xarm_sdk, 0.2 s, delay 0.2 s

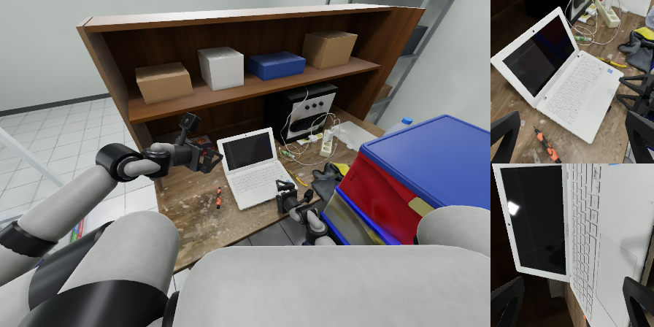R 503 -83 84, 90 33 -28, -27 -10 -96, 81. L 467 171 334, 65 -57 -50, -61 -78 10, 88. Base. Camera 62 60 699, 70 0 -72, 0 -100 0
right.set_servo_cartesian([503.5, -83.0, 83.6, -106.4, 0.1, -69.7])
right.set_gripper_position(769)
left.set_servo_cartesian([466.8, 170.7, 334.2, 168.7, -59.2, -28.2])
left.set_gripper_position(834)
base.move(0.0, 0.0, 0.0)

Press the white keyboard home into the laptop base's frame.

right.set_servo_cartesian([508.6, -73.6, 85.8, -109.7, 0.7, -70.6])
right.set_gripper_position(374)
left.set_servo_cartesian([467.0, 170.8, 334.2, 168.9, -59.2, -28.4])
left.set_gripper_position(847)
